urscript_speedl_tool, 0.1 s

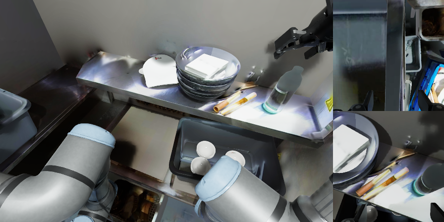R 366 241 458, 1 87 50, 100 -1 0, 87. L -706 515 321, -15 99 6, 91 16 -37, 64. Camera 974, 1 72 69, 100 -2 0

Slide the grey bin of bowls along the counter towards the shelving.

speedl(in_tool([0.000, 0.000, 0.000, 0.00, 0.00, 0.00]), a=5) # right
rq_move(2) # right
speedl(in_tool([0.007, 0.030, -0.016, 0.00, 0.00, 0.00]), a=5) # left
rq_move(69) # left
